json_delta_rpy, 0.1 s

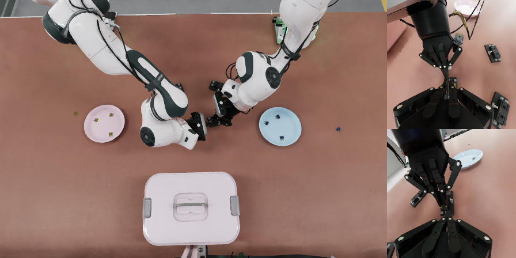R 477 62 33, -41 60 -69, 91 24 -34, 0. L 462 95 58, 4 -49 -87, -96 -25 9, 10. Camera 869 28 1034, -35 -3 -94, -1 100 -2

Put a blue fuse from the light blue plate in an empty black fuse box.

{"left": {"position": {"x": -0.6, "y": 2.8, "z": 0.8}}}
